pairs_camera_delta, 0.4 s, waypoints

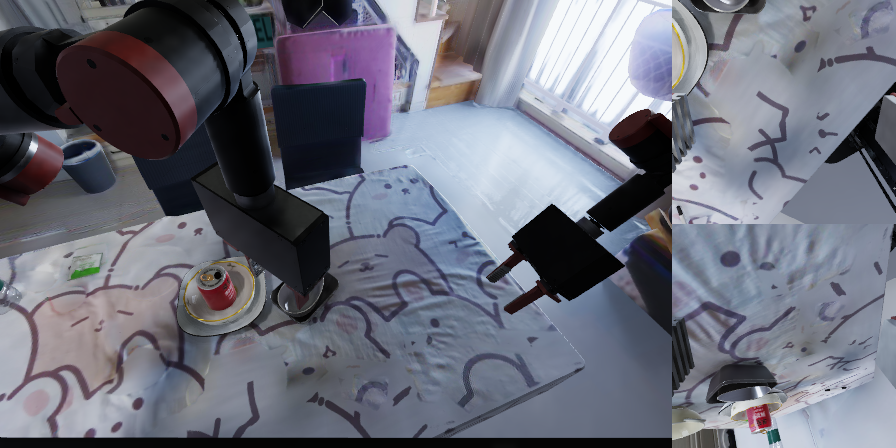R 300 119 572, -58 68 45, -2 53 -85, 70. L -74 76 418, 1 65 76, 80 45 -39, 70. Base. Head 0 49. Camera 671, 0 -66 -75

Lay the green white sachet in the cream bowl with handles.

R: position x=+0 y=+0 z=+0 rotation rx=+0.4 ry=+0.6 rz=+0.1 grip=+1 | L: position x=+0 y=-1 z=+0 rotation rx=+0.1 ry=+0.0 rz=+0.0 | base forward=-4 left=-7 turn_left=-1.0 | head pan=+0.0 tilt=-0.2
